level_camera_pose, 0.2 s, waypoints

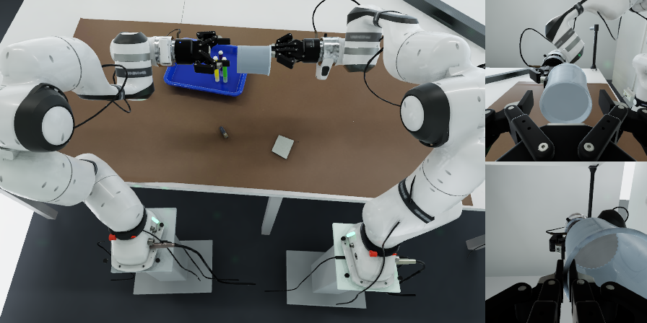R 86 764 774, -100 -1 0, 0 0 -100, 8. L -28 733 733, 100 0 0, 0 0 -100, 88. Camera 1073, 1 90 44, 100 -1 0
R522691443400499500500500400008 L493683433600500500500500400088

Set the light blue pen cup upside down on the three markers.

R522691443400500500500500400000 L498684433600499500500500400087
